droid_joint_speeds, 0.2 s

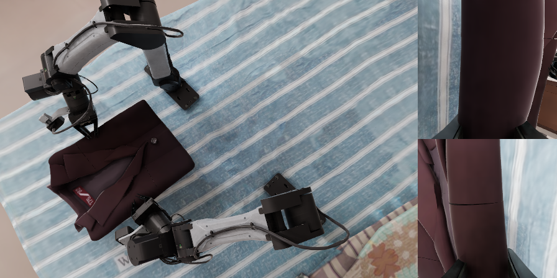R joints -28 89 56 -56 -52 -10, 287 -272 311, 37 70 -61, -13 -61 -78, 27. L joints -30 103 67 -16 44 -45, 314 -48 318, 2 -82 -57, -3 -57 82, 28. Camera 188 94 1245, -14 -14 -98, -71 70 0

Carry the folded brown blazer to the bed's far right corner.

[-0.19, 0.24, 0.25, -0.19, 0.02, -0.23, 1.00, -0.10, 0.31, 0.42, -0.10, -0.02, 0.00, 1.00]
